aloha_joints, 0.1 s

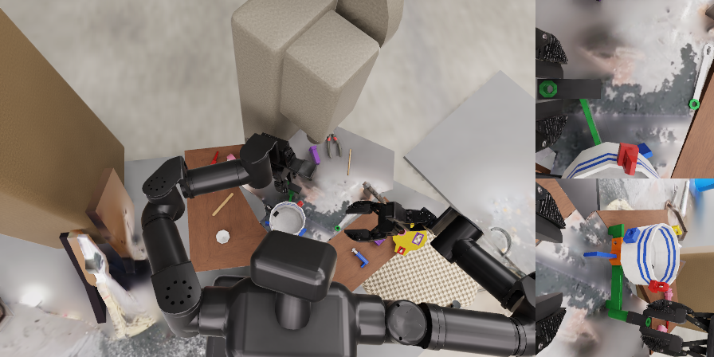R joints 87 -86 -55 -121 -42 -7 43, 288 -196 132, 6 82 -58, 100 -7 0, 54. L joints -72 28 -81 -104 -1 48 -78, 414 0 110, -12 -24 -96, -90 43 0, 22. Camera 20 58 1302, 32 1 -95, 6 -100 1
[-1.260, 0.487, -1.420, -1.823, -0.014, 0.838, -1.363, 0.27, 1.510, -1.500, -0.958, -2.119, -0.727, -0.125, 0.751, 0.66]

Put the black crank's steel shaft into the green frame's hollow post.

[-1.255, 0.486, -1.423, -1.819, -0.016, 0.831, -1.361, 0.00, 1.510, -1.500, -0.958, -2.119, -0.727, -0.125, 0.751, 0.67]
